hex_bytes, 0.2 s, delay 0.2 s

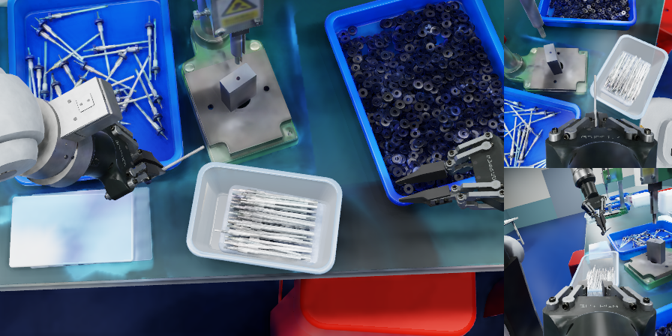R 184 865 249, -94 33 -12, -4 24 97, 22. L -112 880 279, 41 90 16, 35 0 -94, 6. Camera 1015, 0 95 30, 100 0 0

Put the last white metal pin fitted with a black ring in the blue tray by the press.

800800800800800800CA47877528187E779B80FFFF
